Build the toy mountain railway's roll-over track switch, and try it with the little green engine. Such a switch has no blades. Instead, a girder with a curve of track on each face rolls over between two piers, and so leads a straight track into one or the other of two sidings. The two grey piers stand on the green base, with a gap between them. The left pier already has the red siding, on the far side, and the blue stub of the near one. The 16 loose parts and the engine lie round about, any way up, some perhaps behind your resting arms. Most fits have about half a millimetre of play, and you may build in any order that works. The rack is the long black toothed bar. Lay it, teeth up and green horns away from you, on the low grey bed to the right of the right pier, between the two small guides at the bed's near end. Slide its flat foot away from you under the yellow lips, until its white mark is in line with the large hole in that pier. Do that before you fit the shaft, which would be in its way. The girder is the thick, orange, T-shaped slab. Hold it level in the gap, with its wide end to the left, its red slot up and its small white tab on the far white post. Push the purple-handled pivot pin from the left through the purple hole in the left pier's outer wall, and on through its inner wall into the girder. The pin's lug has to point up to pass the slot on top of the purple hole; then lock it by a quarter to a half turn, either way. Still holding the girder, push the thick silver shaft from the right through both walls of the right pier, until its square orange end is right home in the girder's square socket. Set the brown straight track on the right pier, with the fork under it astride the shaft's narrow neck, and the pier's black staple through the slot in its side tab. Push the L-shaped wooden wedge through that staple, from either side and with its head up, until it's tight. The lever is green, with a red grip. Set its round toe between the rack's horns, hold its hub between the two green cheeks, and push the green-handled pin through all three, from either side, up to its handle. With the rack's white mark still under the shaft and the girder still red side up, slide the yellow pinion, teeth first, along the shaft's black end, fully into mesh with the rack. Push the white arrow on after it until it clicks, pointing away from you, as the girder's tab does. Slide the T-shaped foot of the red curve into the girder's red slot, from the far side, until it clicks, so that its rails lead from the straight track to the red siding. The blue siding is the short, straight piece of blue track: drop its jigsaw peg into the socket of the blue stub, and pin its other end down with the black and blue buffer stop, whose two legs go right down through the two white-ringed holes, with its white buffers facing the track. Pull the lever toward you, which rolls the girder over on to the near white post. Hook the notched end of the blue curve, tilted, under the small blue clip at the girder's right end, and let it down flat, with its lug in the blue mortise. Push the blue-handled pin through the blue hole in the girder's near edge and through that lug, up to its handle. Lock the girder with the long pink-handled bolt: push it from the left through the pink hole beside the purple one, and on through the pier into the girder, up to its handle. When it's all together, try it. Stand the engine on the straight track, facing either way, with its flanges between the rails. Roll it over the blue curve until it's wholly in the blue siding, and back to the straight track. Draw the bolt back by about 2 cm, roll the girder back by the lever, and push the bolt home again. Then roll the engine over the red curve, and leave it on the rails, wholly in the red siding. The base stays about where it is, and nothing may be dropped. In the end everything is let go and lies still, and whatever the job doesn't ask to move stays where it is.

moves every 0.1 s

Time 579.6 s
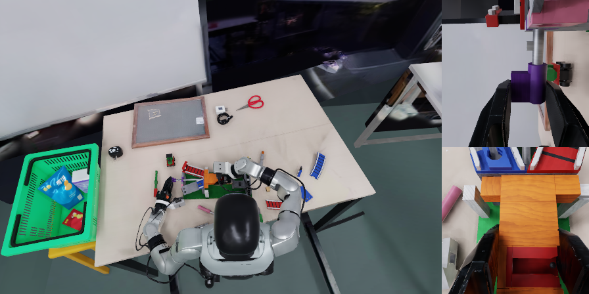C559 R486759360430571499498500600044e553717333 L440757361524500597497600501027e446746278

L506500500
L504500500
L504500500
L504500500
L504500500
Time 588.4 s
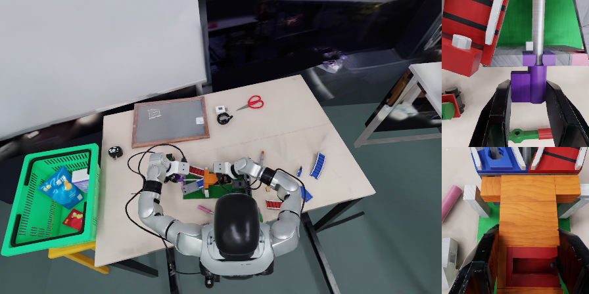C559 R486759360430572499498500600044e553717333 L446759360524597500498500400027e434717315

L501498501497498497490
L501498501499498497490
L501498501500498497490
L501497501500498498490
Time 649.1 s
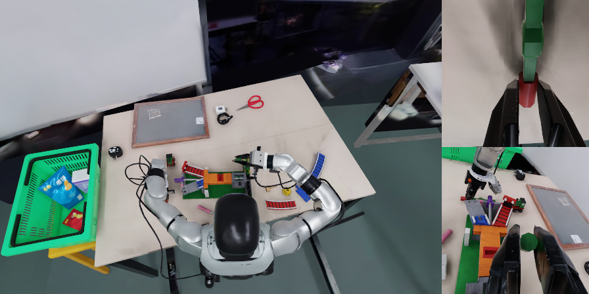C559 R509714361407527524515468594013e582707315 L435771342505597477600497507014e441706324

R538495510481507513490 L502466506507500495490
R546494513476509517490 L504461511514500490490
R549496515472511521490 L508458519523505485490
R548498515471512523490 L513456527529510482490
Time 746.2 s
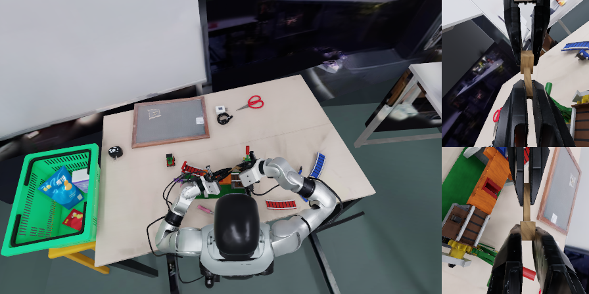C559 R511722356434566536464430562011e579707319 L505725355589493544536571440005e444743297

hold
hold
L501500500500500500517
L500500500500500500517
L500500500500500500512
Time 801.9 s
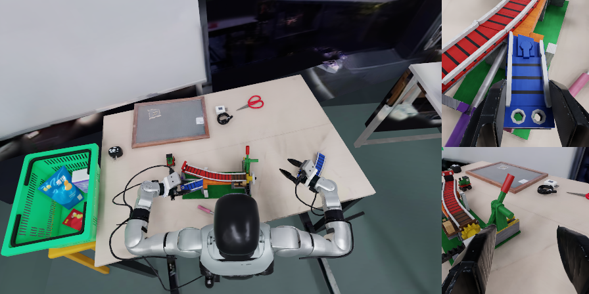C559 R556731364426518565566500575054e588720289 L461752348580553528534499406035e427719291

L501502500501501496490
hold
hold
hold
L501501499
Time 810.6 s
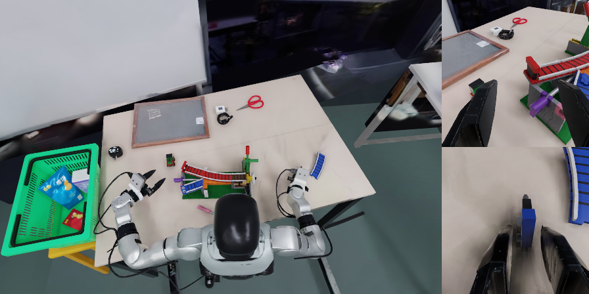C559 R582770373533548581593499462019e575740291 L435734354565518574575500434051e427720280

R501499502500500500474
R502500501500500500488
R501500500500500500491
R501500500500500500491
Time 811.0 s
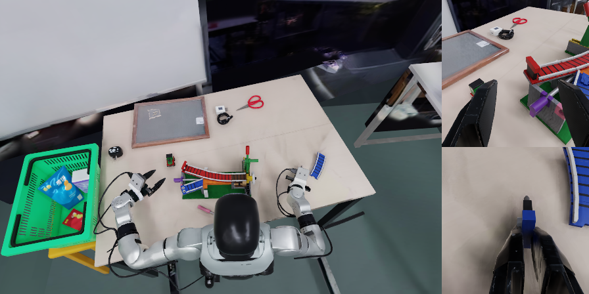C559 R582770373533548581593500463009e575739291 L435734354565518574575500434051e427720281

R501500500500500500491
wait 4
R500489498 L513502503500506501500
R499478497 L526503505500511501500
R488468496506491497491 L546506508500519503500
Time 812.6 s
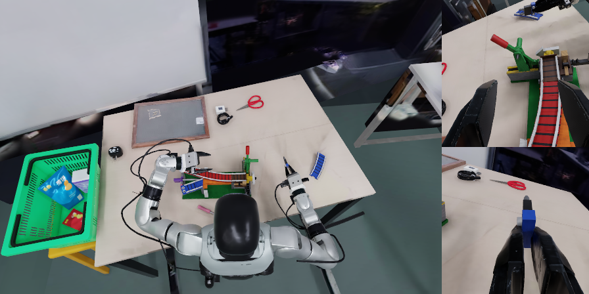C559 R563746370479509597593473523009e581732281 L485724362591536520509531405051e432718310

R464476494519469478491 L547479498515514524500
R465478494518470476491 L532484498512508519500
R466480493517472475491 L523487499510505514500
R467482493517473473491 L510496501506502508500
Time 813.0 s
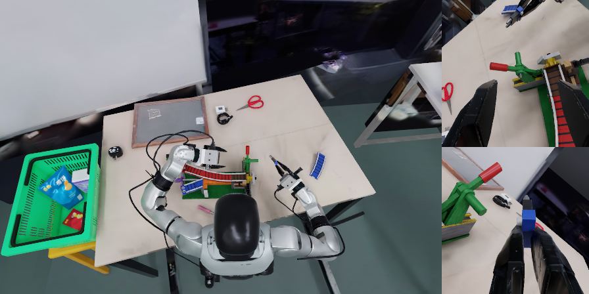C559 R550737369445498583568441544009e583730287 L498715361584553515487545412051e438710320

R467484492517475472491 L504499502503501504500
R467485493516477470491 L500500503
R468486493516478469491 L500499502
R467486494516481468491 L500498503
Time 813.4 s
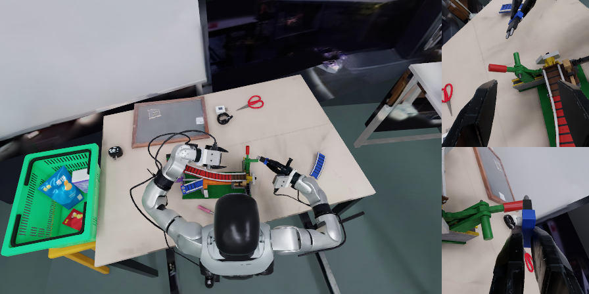C559 R539731367424508564527414543009e584726296 L499715361583555514484546413051e438710321

R465485492517482468491 L500498503
R466487493517485466491 L500498502
R467488495518487466491
R467489496518490465491
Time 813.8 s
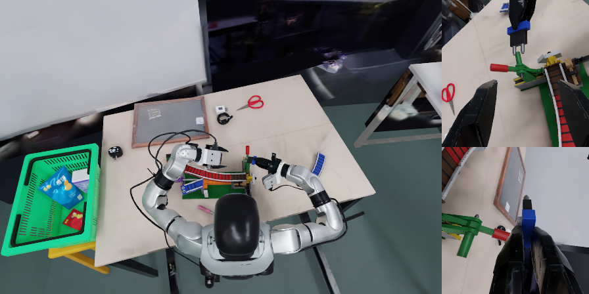C559 R525724365419531550475405519009e584718305 L499715361582555515484547413051e438709321

R468490496519493465491
R469491497520497465491
R469491497520499466491
R471492498519501469492
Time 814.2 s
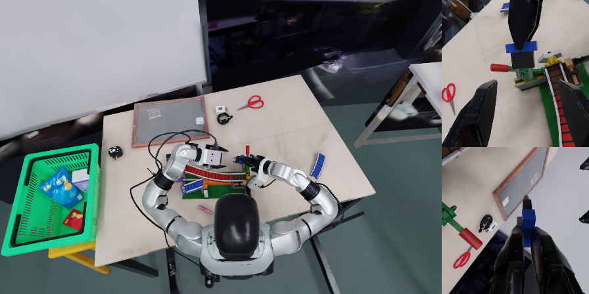C559 R514720364432549554440420496009e581713315 L499715361582555515484547413051e439709322

R475495499518503472492
R482498501514504478492
R487499502512504484492
R495500503507504492492e487501511
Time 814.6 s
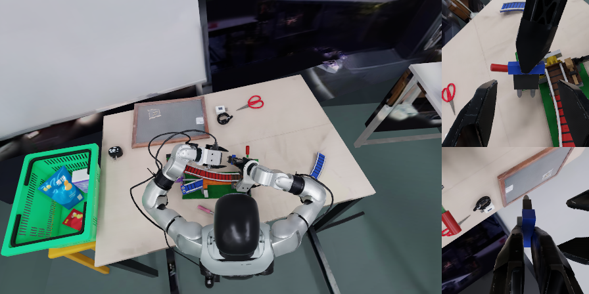C559 R506719363449556566418444484009e572709326 L499715361582555515484547413051e439709322

R498499502503502497492
R500497502
R499496502
R499496501
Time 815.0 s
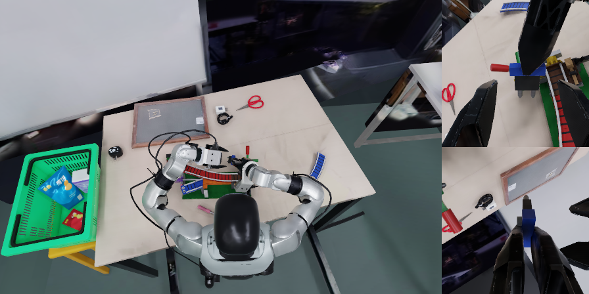C559 R506720363451556567417446484009e571710326 L499715361582555515484547413051e439709322

R498496501
R499497501
R499498501
hold
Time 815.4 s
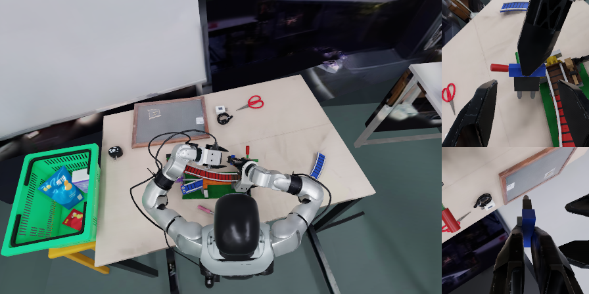C559 R506719363451555567417446484009e571710327 L499715361582555515484547413051e439709322

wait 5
L506505502
L511509503
L511510504
L509510504
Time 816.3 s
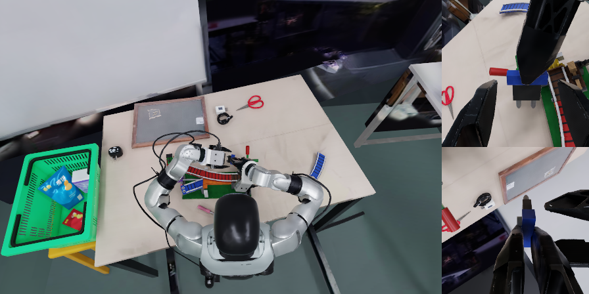C559 R506719363451555567417446484009e571710327 L502717362582555515484547413051e440710323

L507509504
L507508503
L506507503
L505507503
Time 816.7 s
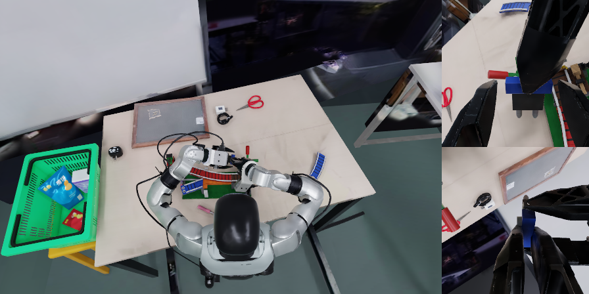C559 R506719363451555567417446484009e571710327 L505720363582555515484547413051e442712324

L505506502
L504505502
L504504502
L502503501
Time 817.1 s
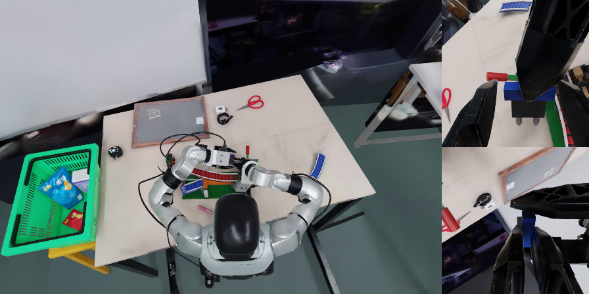C559 R506719363451555567417446484009e571710327 L507721363582555515484547413051e443712325

hold
hold
hold
L499500501500499500460
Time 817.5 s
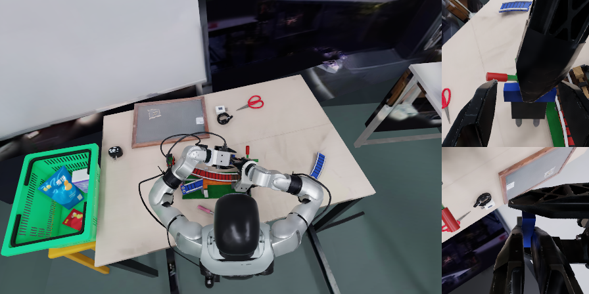C559 R506719363451555567418446484009e571710327 L507721363582555515484547413044e443712325

L499500501499500500460
L500500500499500500463
L500500500500500500464
L500500499500500500464
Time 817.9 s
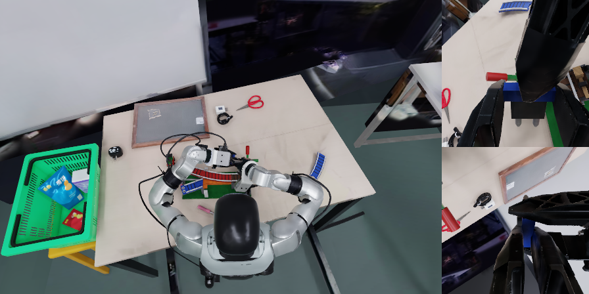C559 R506719363451555567418446484009e571710327 L507721363582555515484547413037e443712325

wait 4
R500500500500500500516
R500500500500500500516
R500500500500500500512
hold
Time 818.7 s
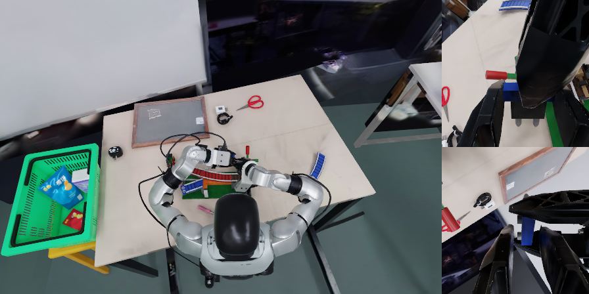C559 R506719363451555567418446484024e571710327 L507721363582556515485546413037e443712325

hold
hold
hold
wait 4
R505494493
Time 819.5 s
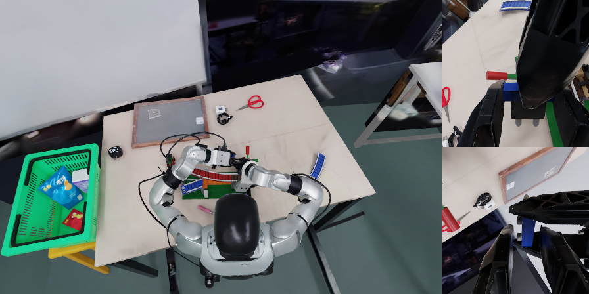C559 R506719363451555568417446484024e571710326 L507721363582555515485547413037e442713325

R510489487
R515490484494502505500 L491503497496500496490
R518495486488503510500 L482507494491500492490
R522503492480506517506 L469510488485500485490
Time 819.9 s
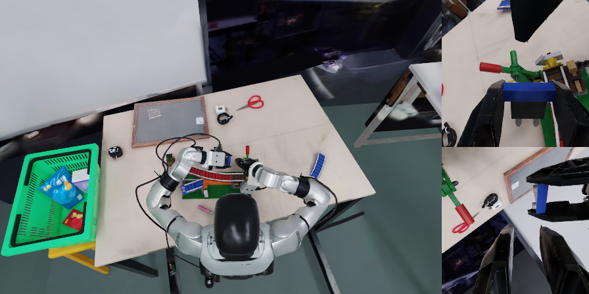C559 R513716360450557565421439493025e576709322 L502724362584552513488541409037e440715321

R523506496475508522506 L462510485482500480490
R523508499473510526500 L455510483482498475490
R524507501472511527500 L452507482483496473490
R525506501473511527500 L448507483487492473490
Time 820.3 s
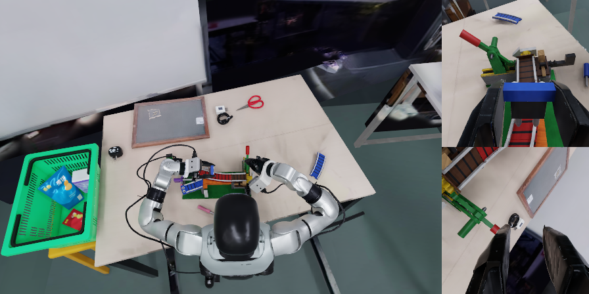C559 R521720359440561552443422526030e582713313 L485732355595530507502517402037e433723308

R525505502474512528500 L446506484490489474490
R525505502475513528500 L446507485494486478490
R525504502475513528500 L445508486496484481490
R525504502476514528500 L452509488499484486490
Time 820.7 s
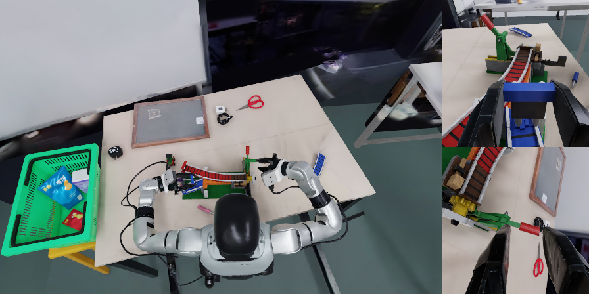C559 R529723360431556545472421555030e585718306 L469737350597510521520504402037e430727295

R525504502476515529500 L459510491500485489490
R525505502477516529500 L475512494501491494490e500502491
R526505503477516529500 L486514497501495497490e501502498
R527505503478517530500 L495511497
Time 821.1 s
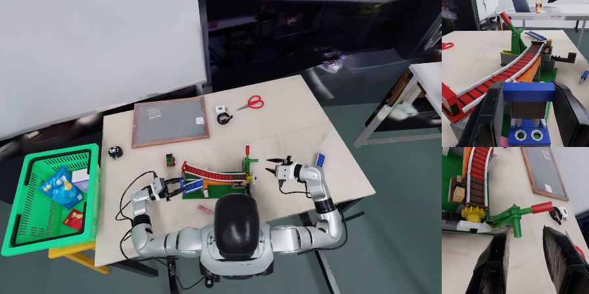C559 R540727362422542546515441580030e585723299 L458742348594501534534503406037e431729291

R527505503478517530500 L498505498
R527506502479518530500 L500502498
R528506503480519529500 L501501498
R525506502483518527500 L501501498
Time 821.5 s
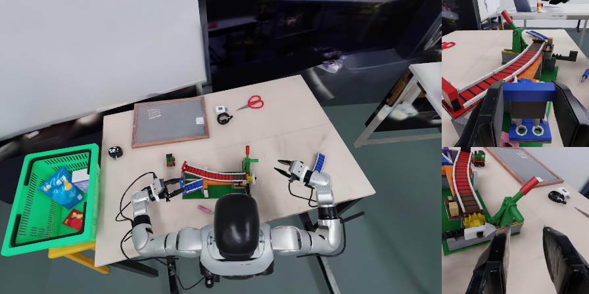C559 R550730363422527556550474583030e584728293 L458743348594501535535504406037e431729291

R523505502485516524500 L501501498
R517503501489512519500e500502490 L501501498
R513502501491509515500
R506501499495504508500 Le497495501
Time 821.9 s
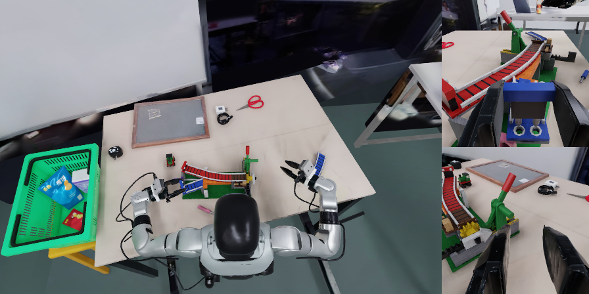C559 R556731364426519565565497576030e583729290 L458743347594501534534502406037e431729291

R502499499498502504500 Le497495501
R500499498
R499499497
R498499497
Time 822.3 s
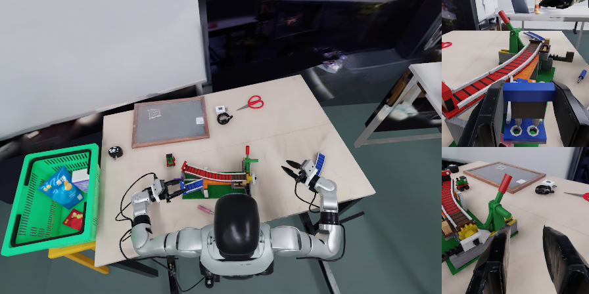C559 R557731365427518566567499574030e583729290 L458743347594501534534502406037e430728291

R498499497
R497499498
R498499498
hold
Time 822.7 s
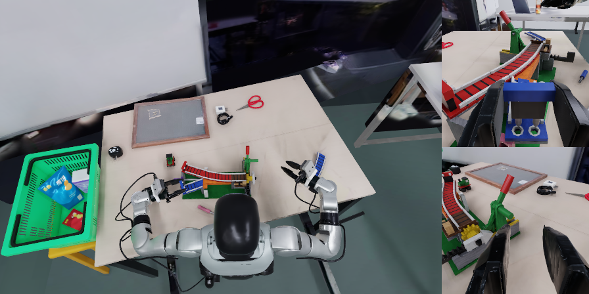C559 R556731364426518565566500575030e583729289 L458743347594501534534502406037e430728291

hold
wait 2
L500502500
L500503500
L500505500
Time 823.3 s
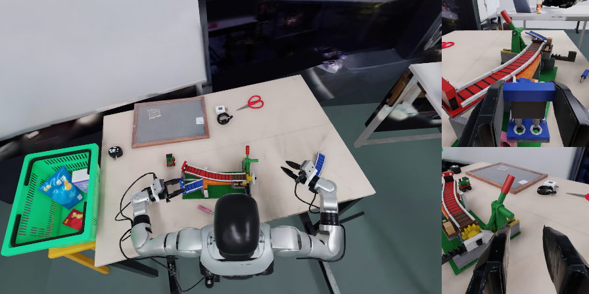C559 R556731364426518565566500575030e584729289 L458743347594501535535503406037e430728291

L501507499499500500490
L501508499
L501509499
L502510499
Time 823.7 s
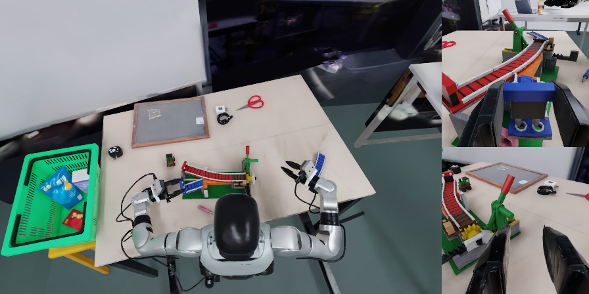C559 R556731364426518565566500575030e584729289 L458745348593500536536502407037e431729292

L502509498
L502509498
L501511498
L501510498
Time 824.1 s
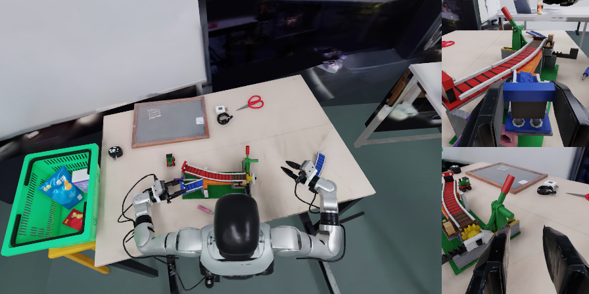C559 R556731364426518565566500575030e584729289 L458747348594499535535503406037e432731293

L501510498e500499503
L501508498e499497503
L500505499
L500502499
